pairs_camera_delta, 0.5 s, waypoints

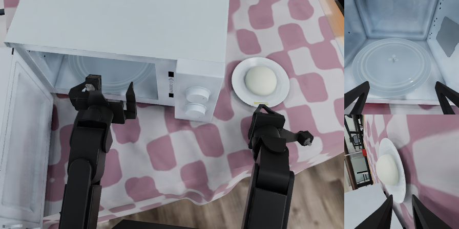R 230 -6 823, 9 -59 80, -6 80 60, 28. L -147 -70 763, 11 -74 66, 99 9 -7, 99. Camera 795, 0 -39 -92

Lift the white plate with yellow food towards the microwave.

R: position x=+7 y=-14 z=+25 rotation rx=-0.1 ry=+0.1 rz=-0.3 grip=+1
